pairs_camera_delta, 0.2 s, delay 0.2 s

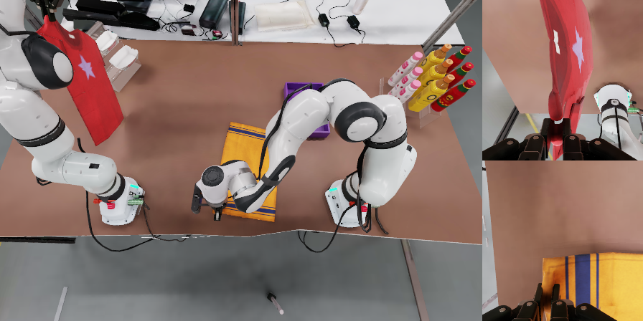R -94 223 1004, -5 49 87, 4 -87 50, 11. L -632 -475 746, -24 73 64, 97 24 10, 11. Camera 1088, 1 -36 -93

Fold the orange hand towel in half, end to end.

R: position x=-1 y=+51 z=+32 rotation rx=+0.6 ry=+0.8 rz=-3.2 grip=+14 | L: position x=+0 y=+0 z=+0 grip=-11
